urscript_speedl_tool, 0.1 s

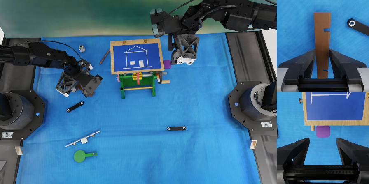R 112 552 344, -27 96 -5, -9 2 100, 48. L -241 737 312, -2 100 -2, -56 -2 -83, 23. Camera 771, 0 93 36, 100 0 0

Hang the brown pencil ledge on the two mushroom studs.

speedl(in_tool([0.000, 0.000, 0.000, 0.00, 0.00, 0.00]), a=5) # right
rq_move(65) # right
speedl(in_tool([0.001, -0.001, -0.058, 0.00, 0.00, 0.00]), a=5) # left
rq_move(212) # left
